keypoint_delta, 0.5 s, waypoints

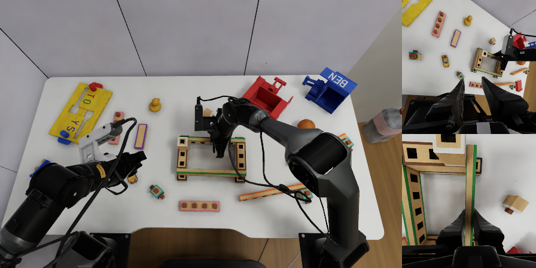R 13 812 330, -27 96 1, 4 0 100, 15. L -200 612 182, 23 89 40, 87 -37 32, 38. Camera 854, -3 92 40, 100 4 0

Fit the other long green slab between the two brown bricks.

R504507495506501512504501482 L500500500504498502496501499
